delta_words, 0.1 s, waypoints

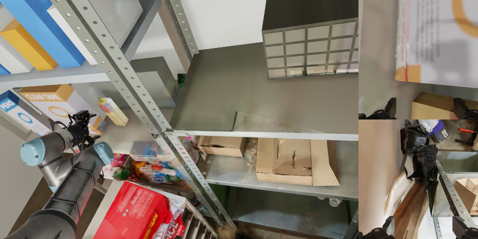R 406 501 130, 11 88 46, -97 -1 26, 87. L -602 635 617, 10 63 77, 18 -77 61, 87. Camera 929, -27 73 63, 94 35 0

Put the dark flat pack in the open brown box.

L right 6 up 18 near 15 tipnear 13 tipleft 4 close 1
